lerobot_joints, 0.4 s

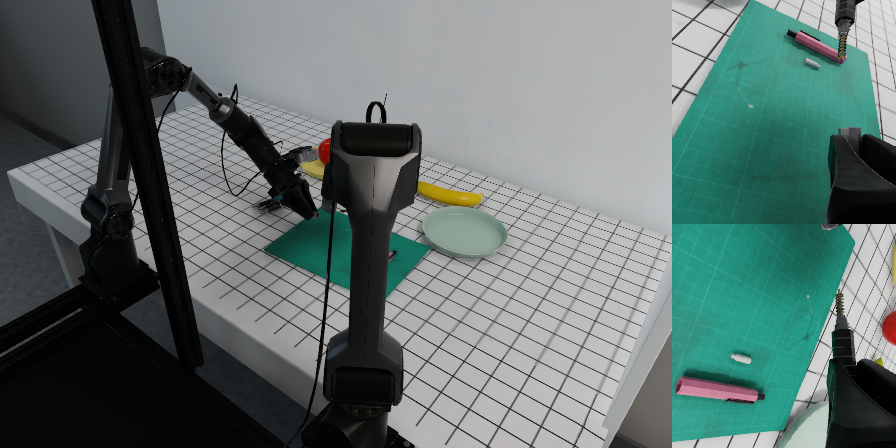R joints 34 99 -62 6 19 -93, 364 -35 116, 44 39 -81, 71 41 58, 13. L joints -7 113 -60 -67 59 107, 329 83 71, 0 -82 -57, -91 -24 34, 13. Camera -351 -530 668, 64 51 -56, 63 -78 1
{"right_j1.pos": 34.1, "right_j2.pos": 98.8, "right_j3.pos": -62.3, "right_j4.pos": 5.8, "right_j5.pos": 18.6, "right_j6.pos": -92.6, "right_grip.pos": 13, "left_j1.pos": -7.0, "left_j2.pos": 112.6, "left_j3.pos": -59.7, "left_j4.pos": -66.9, "left_j5.pos": 59.1, "left_j6.pos": 106.6, "left_grip.pos": 13}

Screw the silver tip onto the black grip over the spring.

{"right_j1.pos": 38.2, "right_j2.pos": 99.5, "right_j3.pos": -62.8, "right_j4.pos": 2.7, "right_j5.pos": 19.3, "right_j6.pos": -87.1, "right_grip.pos": 0, "left_j1.pos": -7.8, "left_j2.pos": 114.5, "left_j3.pos": -63.7, "left_j4.pos": -66.3, "left_j5.pos": 64.1, "left_j6.pos": 107.6, "left_grip.pos": 0}
